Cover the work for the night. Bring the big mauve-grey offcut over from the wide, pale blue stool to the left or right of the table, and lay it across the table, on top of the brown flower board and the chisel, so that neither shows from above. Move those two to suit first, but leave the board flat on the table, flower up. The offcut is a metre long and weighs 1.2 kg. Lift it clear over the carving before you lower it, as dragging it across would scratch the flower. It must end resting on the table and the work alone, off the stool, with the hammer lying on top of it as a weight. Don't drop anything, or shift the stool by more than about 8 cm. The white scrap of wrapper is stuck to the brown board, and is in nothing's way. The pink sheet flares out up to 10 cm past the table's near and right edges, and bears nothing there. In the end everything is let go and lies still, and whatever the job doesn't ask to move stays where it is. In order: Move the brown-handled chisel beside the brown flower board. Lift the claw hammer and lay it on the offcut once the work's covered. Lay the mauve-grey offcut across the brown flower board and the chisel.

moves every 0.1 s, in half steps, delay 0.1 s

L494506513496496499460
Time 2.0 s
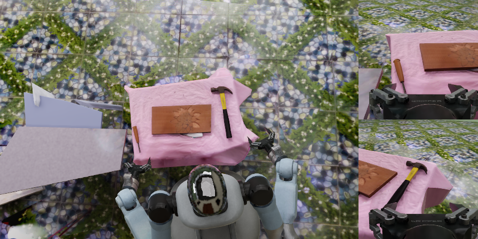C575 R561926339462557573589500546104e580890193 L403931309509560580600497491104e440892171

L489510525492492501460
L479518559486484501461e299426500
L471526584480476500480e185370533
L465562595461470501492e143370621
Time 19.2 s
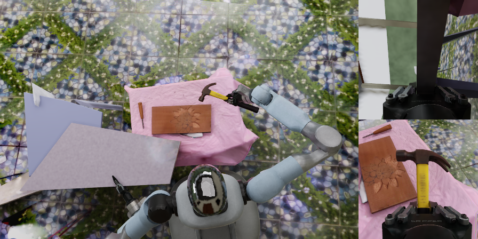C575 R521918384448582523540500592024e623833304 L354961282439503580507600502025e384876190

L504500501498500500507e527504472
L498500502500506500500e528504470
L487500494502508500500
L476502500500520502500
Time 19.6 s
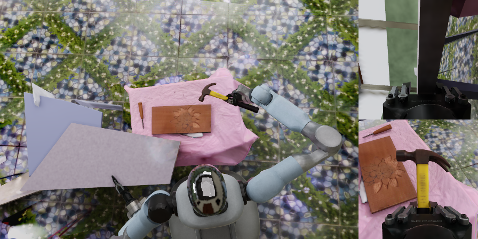C575 R521918384448582523540500592024e623833304 L354961282441502581507600502047e386876187

L469502503500530502500
L461506501499538504500e484486507
L460508499499540504500e493498507
L448506495499536504500
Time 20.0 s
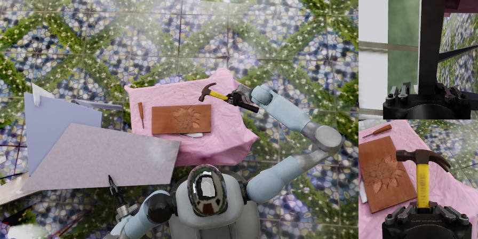C575 R521918384448582523540500592024e623833304 L349961283462501592508600503047e382874190

L451506499499538504500
L457510500497538504500
L460512499497534506500e506546532
L468510498497522506500e513544521
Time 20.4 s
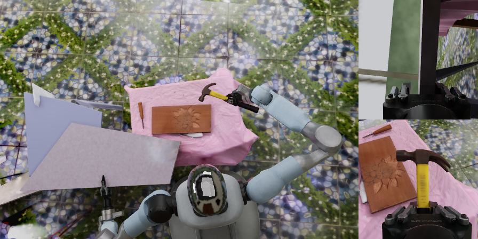C575 R521918384448582523540500592024e623833304 L341961283489499599509600502047e379877197

L470508497497510504500
L490510498498506502460
L498510498498502502460
L509512497496502499463
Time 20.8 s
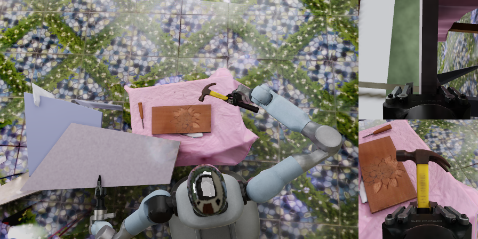C575 R521918384448582523540500592024e623833304 L337961283497499600507600501030e380882200

L504502501500500500478
L504500501500500500478
L504502501500500500478
L504492501
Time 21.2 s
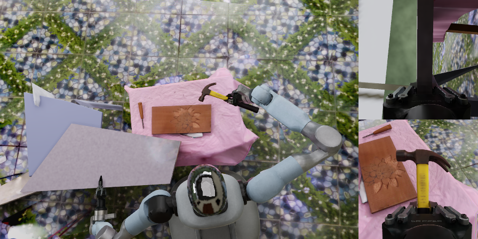C575 R521918384448582523540500592024e623833304 L337962283497500600507600501023e380882200

L502482500
L502458502500502502490
L499434504501500504490e486438467
L497414508504500509490e486428465
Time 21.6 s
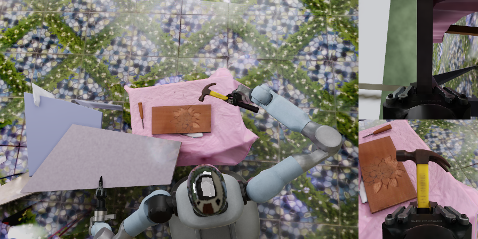C575 R521918384448582523540500592024e623833304 L338959282498503600507600498023e379876197

L496404509506500509490
L496424511505500507490
L502448511505500505490e504468480
L503472505e512494480
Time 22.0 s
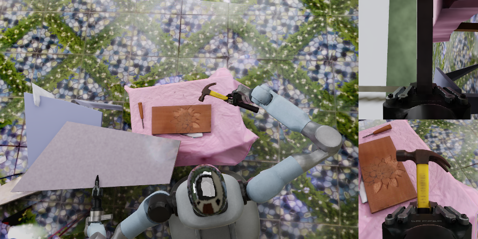C575 R521918384448582523540500592024e623833304 L338946282498502600501600498023e375863193

L495478503
L493482507
L495482507
L495484507
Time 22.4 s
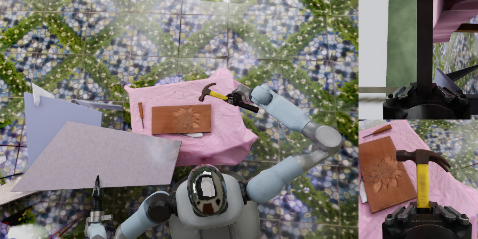C575 R521918384448582523540500592024e623833304 L338945282498502600501600498023e377862191

L495486505
L497492504
L497494504
L497496504
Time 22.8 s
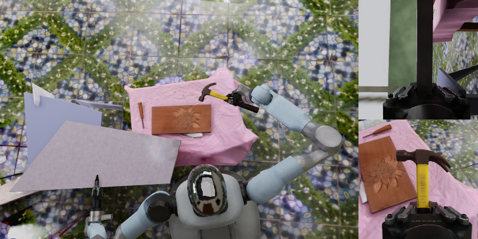C575 R521918384448582523540500592024e623833304 L338943282497501600501600499023e377862191

hold
hold
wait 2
L509500506
L520500512
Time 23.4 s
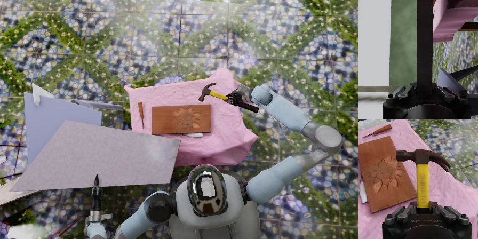C575 R521918384448582523540500592024e623833304 L338943283497500600500600500023e377862190

L546502527
L567506536496498499490e526498466
L589504549e534502457
L598498554500498500490
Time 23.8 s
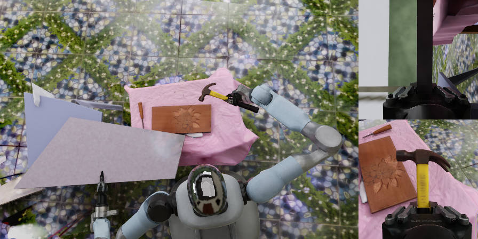C575 R521918384448582523540500592024e623833304 L347943289495501600499600499023e379861187

L605494562500498500490
L609496560
L607498558501498496490
L609502560498498498490
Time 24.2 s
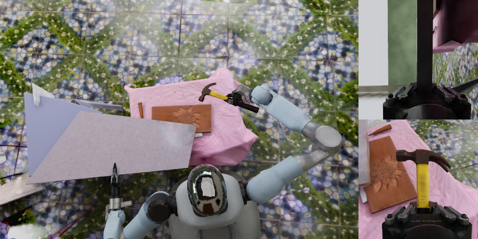C575 R521918384448582523540500592024e623833304 L365943301492501600498600498023e384863183

L611498563
L615494563500500498490
L615494563e534554494
L613494563500498498490
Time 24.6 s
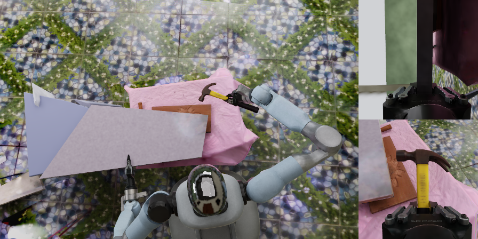C575 R521918384448582523540500592024e623833304 L384944312489503599498600497023e388870182

L610492565
L610490565502500498490
L616490566502500500490
L614490565
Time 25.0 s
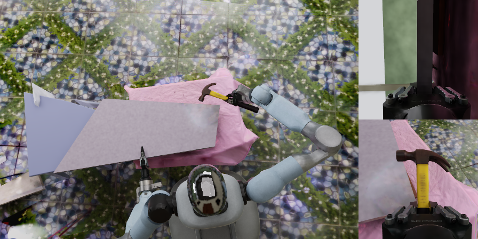C575 R521918384448582523540500592024e623833304 L404945324486504599498600495023e396883183

L603488559502500498490
L594488554e562566515
L571496537502500500490e562552505
L548502525
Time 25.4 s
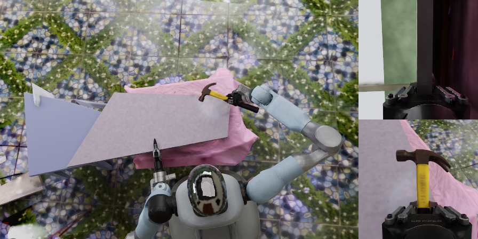C575 R521918384448582523540500592024e623833304 L421945335484505599498600495023e405895187

L524510512498500502490
L519514506e531514495
L518510503e536512490
L512510502
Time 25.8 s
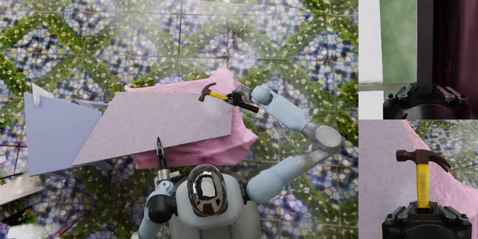C575 R521918384448582523540500592024e623833304 L425948337484505599498600494023e411900188

L508508499
L512502502500504502490
L514500501e519504493
L514500501e519504493
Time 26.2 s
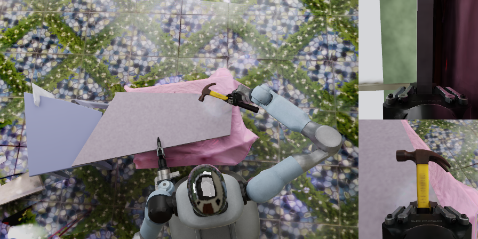C575 R521918384448582523540500592024e623833304 L424950337483505598498600494023e413901187

L513500498
L512500500
L512500500
L512498500
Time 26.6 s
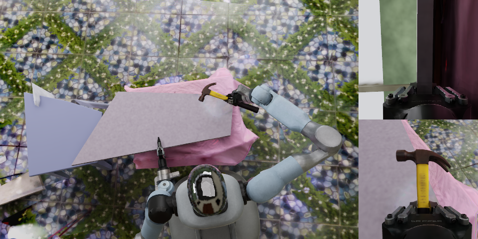C575 R521918384448582523540500592024e623833304 L424950337484505599498600494023e415901186

L510498500
L506500499
hold
hold
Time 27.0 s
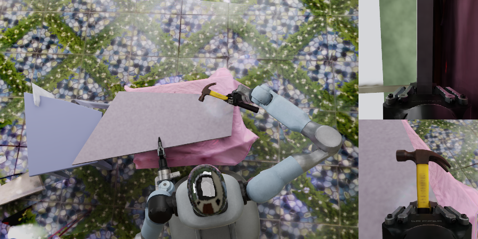C575 R521918384448582523540500592024e623833304 L425950337485505599497600494023e416901186

hold
L502502502493500495518
L500504502486498489518
L497514504474498489530
L496524501465500494519
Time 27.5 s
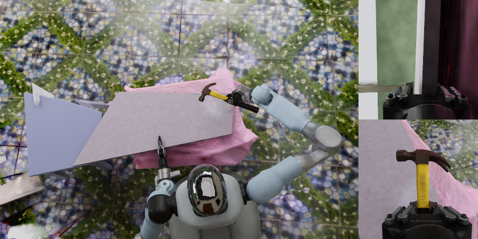C575 R521918384448582523540500592024e623832304 L426950338485513598502599487040e415900186

R488502498e492480509 L495514503465500494520e492492497
R476506496e487478516 L495510505467498494512e502502500
R449512489 L497502485482498497506
R428518485 L500498467
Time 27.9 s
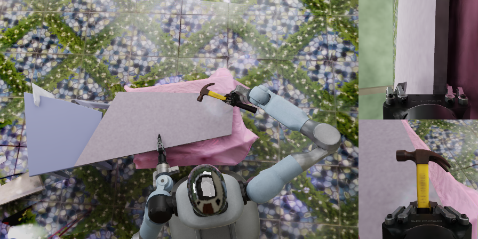C575 R518919384448582524540499592024e620830307 L426952338486535593506594465065e413899185

R403524474502496500490 L502514445e524468456
R393526475 L505520436494500499500e534464449
R385528471 L506520432494498499500
R387528474502498500490 L504518432494498499500
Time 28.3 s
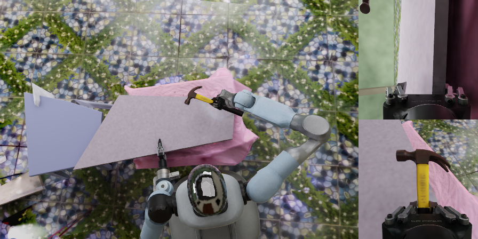C575 R498924381448582525540498592024e611832318 L427950330486535593505594466065e416893178

R390528476e423504565 L505518440494498499500
R389528474e415502564 L506518446494500499500
R392528479502498498490 L490506464e515468474
R395530483504500499490 L474496475e508472479
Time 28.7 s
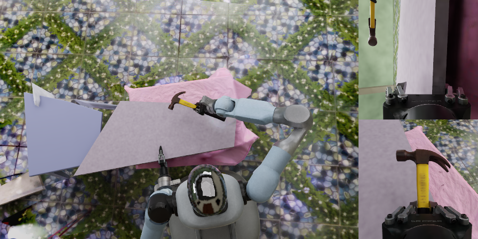C575 R475930376448581525540497592024e595834331 L429951320487535593506593465065e417884171

R390526480 L443468476
R390526480502498502490 L426452470
R401522486504500503490e405510534 L418442469
R413522488e410504526 L420442469
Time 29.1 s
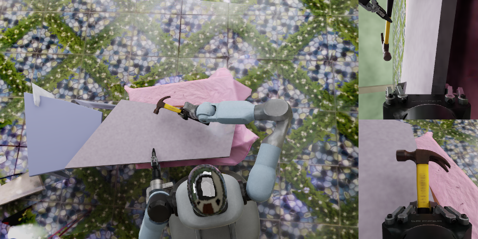C575 R452935371447581527539496592024e577839340 L418942316487536592507593465065e415874166

R444516494 L439460475
R465510500 L457478480
R487506504 L478498488
R494500501e487490502 L487506492
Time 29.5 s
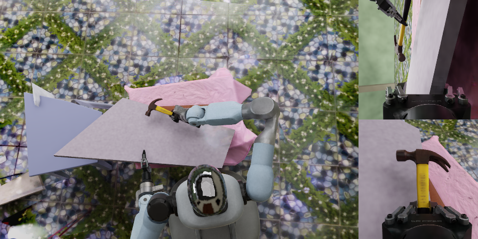C575 R442938370447580527540495592024e565840344 L408933312487536592506593465065e411863163

Re494488501 L495512493
L495512493
L495512495
L495512495
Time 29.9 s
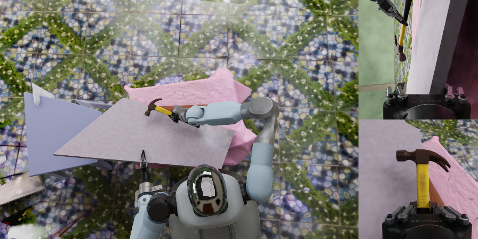C575 R441938370447580527540495592024e564839344 L408932312487536592506593465065e411862163

L495512495
L495508495
L496504497
hold
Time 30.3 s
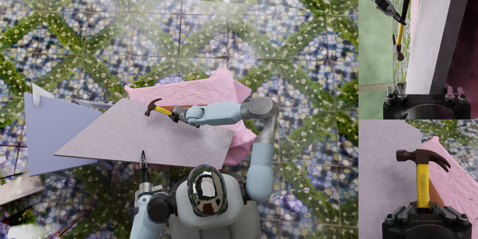C575 R441938370447580527540495592024e564839344 L407933312486537592506593464065e411862163

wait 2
R500494500 L504502499504508503491
R500490500 L511504498509516504491
R500476500 L513506494511522506482
R500464498e496458499 L512510492511526506486
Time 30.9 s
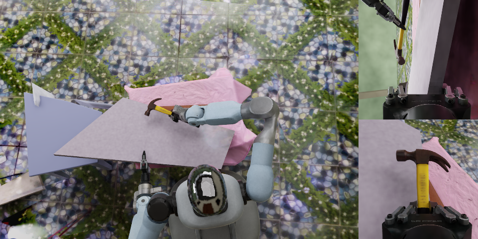C575 R442937370447580527540495592024e564837344 L409934311493532594502595468057e409861164

R496448499e496446499 L509512494511526506480
R498444500 L507512493511524506486
R500452498 L503512494509516506482
R500456500 L501514496506510503487
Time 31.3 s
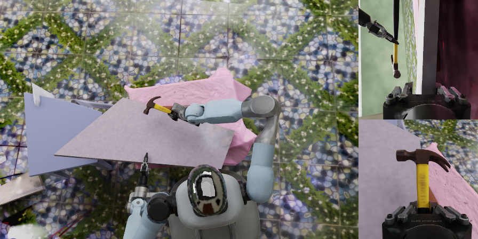C575 R441927370447580528540495592024e564829343 L411935310509524597493597476037e403860166

R498470500e493458495 L502508498502506500466
R498480500e487456496 L502502500500502500470
R502492498 L502502500502500498478
R502498498 L502504502505500497478
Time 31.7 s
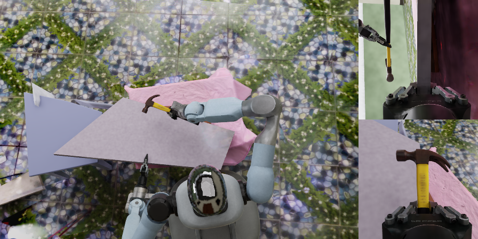C575 R441922370447580528540495592024e563823342 L411936310512523597491597478023e402861168

L503508505511500496478
Re488478498 L503508507516502493490
Re484474497 L503504509520502491490
L502498513522500492490
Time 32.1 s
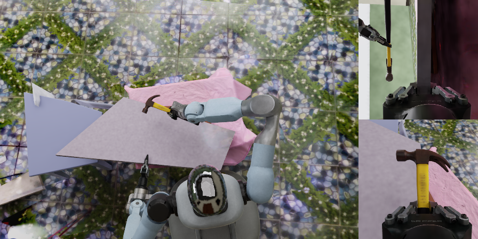C575 R441922370447580528540495592024e563820342 L411940309513517598494598484023e403866169

L501494514522500492490
L501492514522500492490
L502490513518500493490
Re488480498 L500488512515500497490
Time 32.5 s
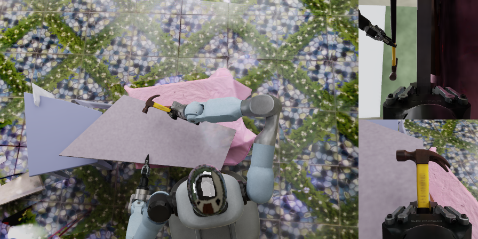C575 R441922370447580528540494592024e562819342 L411943310514506599499600494023e404874171

Re488482498 L502482511511500498490
L503478509509500497490
L503478509507500497490
L503478509507500497490
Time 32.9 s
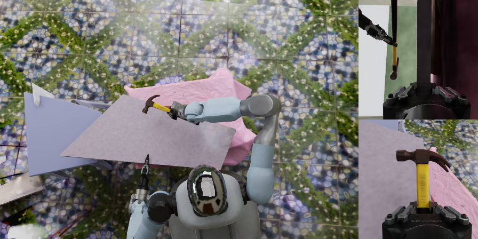C575 R441922370447580528539495592024e561817342 L411944311514503599499600497023e405877172

L503478509506500499490
L503480507506500499490
L501486504
L502494502
